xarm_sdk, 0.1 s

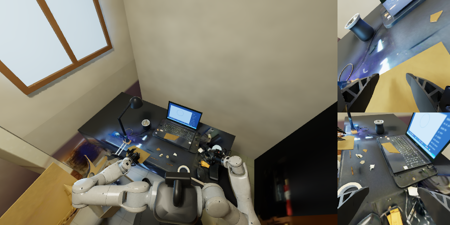R 329 -263 202, 53 56 -64, 73 -68 0, 82. L 393 341 53, 75 -21 -63, -59 -64 -50, 48. Camera -103 49 1240, 64 1 -77, 4 -100 2
right.set_servo_cartesian([329.3, -263.2, 202.4, 179.7, -50.5, 47.3])
right.set_gripper_position(850)
left.set_servo_cartesian([393.5, 341.2, 52.6, -141.6, -36.8, -68.2])
left.set_gripper_position(492)

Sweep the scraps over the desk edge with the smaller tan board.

right.set_servo_cartesian([372.0, -213.2, 180.6, 180.4, -48.9, 55.0])
left.set_servo_cartesian([364.2, 349.2, 51.9, -126.2, -32.3, -87.5])
left.set_gripper_position(436)
